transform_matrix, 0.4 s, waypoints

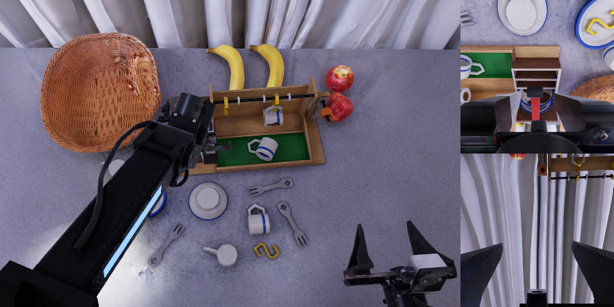R 243 -261 233, 100 -2 -6, 2 100 3, 84. L 452 71 153, 41 0 -91, -1 100 0, 48. Camera 156 18 804, 40 -5 -92, -9 -100 1
right matrix: -0.062 0.020 0.998 0.243 0.033 0.999 -0.018 -0.261 -0.997 0.032 -0.063 0.233; gripper: 0.084
left matrix: -0.910 -0.011 0.415 0.452 -0.012 1.000 0.000 0.071 -0.415 -0.005 -0.910 0.153; gripper: 0.048

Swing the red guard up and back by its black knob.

left matrix: -0.908 -0.015 0.419 0.473 -0.014 1.000 0.005 0.068 -0.419 -0.001 -0.908 0.124; gripper: 0.047
